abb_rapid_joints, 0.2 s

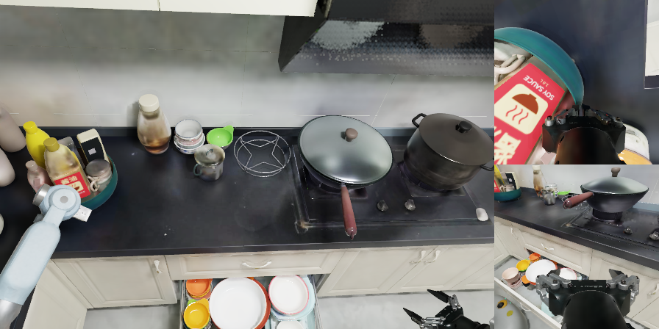R joints -141 33 138 90 47 -34 -81, 295 -577 110, 72 38 -59, 47 -88 0, 104. L joints 121 34 -105 -72 25 1 80, 648 548 76, 44 49 -75, -89 35 -30, 9. Camera 1 2 1070, 64 -10 -76, -6 -100 7
T_ROB_R: MoveAbsJ [-140.9,32.9,137.9,89.8,47.4,-34.5,-80.9], vmax, fine, tool0;
T_ROB_R: g_MoveTo 103.6;
T_ROB_L: MoveAbsJ [121.2,34.2,-104.6,-72.4,25.1,0.6,79.9], vmax, fine, tool0;
T_ROB_L: g_MoveTo 8.7;

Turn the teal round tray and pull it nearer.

T_ROB_L: MoveAbsJ [118.6,34.7,-100.8,-73.7,23.2,2.8,80.4], vmax, fine, tool0;
T_ROB_L: g_MoveTo 0.0;
